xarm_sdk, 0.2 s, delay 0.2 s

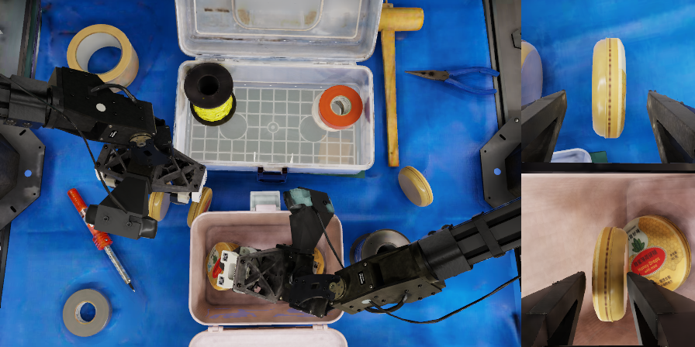R -149 43 87, 18 67 -72, -2 -72 -69, 27. L -42 166 59, -27 7 -96, 21 98 1, 49. Camera -164 5 794, 21 0 -98, 1 -100 0
right.set_servo_cartesian([-148.6, 43.2, 86.8, -136.1, -6.7, -8.3])
right.set_gripper_position(361)
left.set_servo_cartesian([-42.2, 165.8, 58.8, 179.2, -16.1, 168.0])
left.set_gripper_position(666)

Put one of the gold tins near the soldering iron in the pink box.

right.set_servo_cartesian([-148.1, 38.9, 74.7, -137.2, -8.5, -7.2])
right.set_gripper_position(746)
left.set_servo_cartesian([-43.8, 167.4, 57.4, 179.3, -16.4, 167.4])
left.set_gripper_position(650)
